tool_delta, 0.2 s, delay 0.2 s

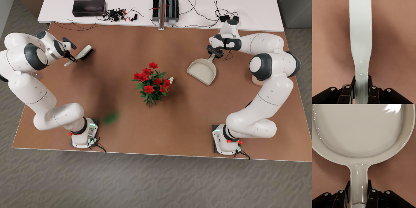R 478 1153 782, -6 99 -9, -81 1 59, 33. L -662 1158 754, 11 98 14, 77 0 -63, 23. Camera 1227, 1 95 31, 100 -1 0

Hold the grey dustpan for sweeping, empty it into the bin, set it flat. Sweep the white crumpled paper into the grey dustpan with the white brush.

R557495481496499526467 L541559483498499524477
